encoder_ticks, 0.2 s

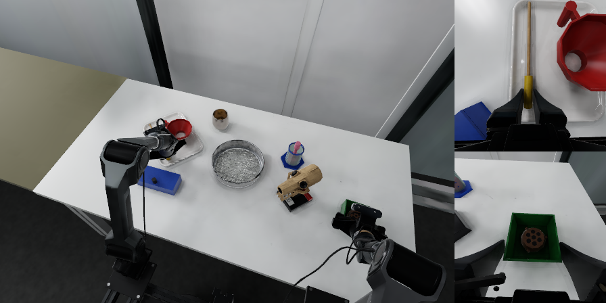R joints -13 102 -26 -21 -28 11, 351 -350 37, 72 -5 -70, -5 -100 2, 99. L joints 6 115 -64 34 29 -71, 402 397 23, 26 32 -91, 75 -66 -1, 16. Camera -109 -50 928, 55 19 -82, 33 -95 -1
1900,3211,1753,1809,1726,2170,99,2121,3362,1324,2430,2376,1242,16

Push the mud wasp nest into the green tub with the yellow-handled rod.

1903,3213,1751,1810,1735,2170,100,2117,3368,1325,2442,2365,1235,4
